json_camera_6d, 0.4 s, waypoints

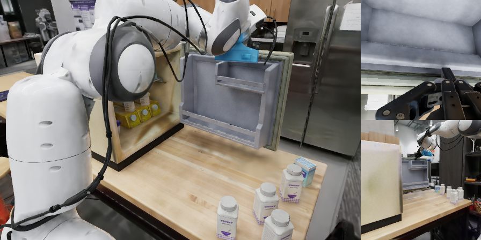R 241 -246 901, 34 23 91, -91 -18 38, 0. Camera 622, -4 -90 -44
{"arm": {"position": [0.241, -0.246, 0.901], "rotation": [-0.250, 0.957, -0.149, -0.907, -0.177, 0.383], "gripper": 0.000}}

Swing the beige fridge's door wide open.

{"arm": {"position": [0.287, -0.282, 0.955], "rotation": [-0.191, 0.980, -0.063, -0.905, -0.151, 0.398], "gripper": 0.000}}
